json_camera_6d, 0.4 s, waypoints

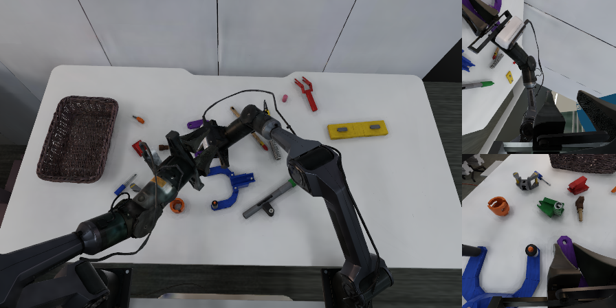R -90 1 962, -70 47 54, -27 -87 40, 24. L -54 -28 664, 58 -67 47, -24 -69 -68, 51. Camera 903, 3 -41 -91
{"right": {"position": [-0.090, 0.001, 0.962], "rotation": [-0.662, -0.132, -0.737, -0.273, -0.874, 0.402], "gripper": 0.024}, "left": {"position": [-0.054, -0.028, 0.664], "rotation": [-0.778, -0.280, 0.563, -0.244, -0.690, -0.681], "gripper": 0.051}}

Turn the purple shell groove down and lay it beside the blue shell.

{"right": {"position": [-0.089, -0.002, 0.962], "rotation": [-0.663, -0.136, -0.736, -0.262, -0.879, 0.398], "gripper": 0.000}, "left": {"position": [-0.054, -0.028, 0.664], "rotation": [-0.778, -0.280, 0.563, -0.245, -0.691, -0.681], "gripper": 0.051}}
